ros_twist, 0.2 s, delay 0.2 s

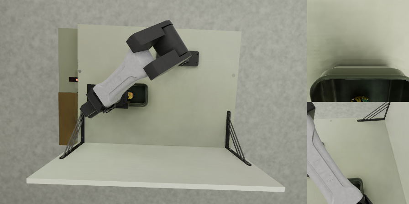R 187 -220 30, -1 1 -100, -100 0 1, 53. Camera 154 -112 717, 8 1 -100, -4 100 1

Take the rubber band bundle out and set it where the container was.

twist: {linear: {x: 0.002, y: 0.000, z: 0.000}, angular: {x: 0.00, y: 0.00, z: 0.00}}
gripper: {position: 0.041}
